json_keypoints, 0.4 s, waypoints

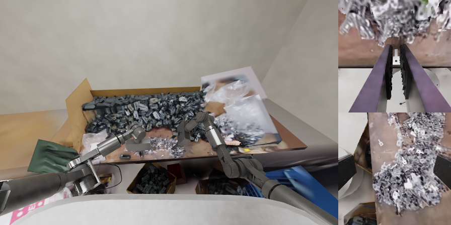R 586 -31 126, 2 49 -87, 100 -2 1, 94. L 539 213 32, 0 0 -100, 10 -100 0, 7. Base. Camera 58 1 858, 77 0 -64, 1 -100 1
{"right": {"points": [584.0, -89.9, 230.4, 529.3, -29.6, 125.5, 643.1, -31.8, 126.7]}, "left": {"points": [538.8, 213.4, 151.8, 540.0, 199.4, 31.8, 537.4, 226.6, 31.7]}, "base": [0.0, 0.0, 0.000]}

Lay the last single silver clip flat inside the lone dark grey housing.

{"right": {"points": [584.1, -90.0, 230.3, 529.5, -29.7, 125.4, 643.3, -32.0, 126.6]}, "left": {"points": [539.0, 214.1, 166.4, 540.0, 203.5, 46.5, 538.0, 223.4, 46.4]}}
